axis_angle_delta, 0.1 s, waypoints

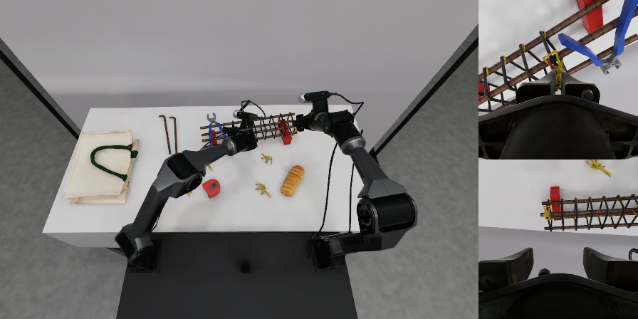R 394 -246 323, 63 7 -78, -11 99 -1, 60. L 457 -3 165, 65 14 -75, 20 92 34, 6. Camera -161 3 1003, 51 -1 -86, -1 -100 1

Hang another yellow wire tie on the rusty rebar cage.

right position: -0.1 -0.1 -0.1; rotation: 0.51 0.83 0.21 0.3; gripper: 6.1
left position: 0.3 0.0 -1.9; rotation: -0.13 0.58 -0.81 0.6; gripper: 0.2
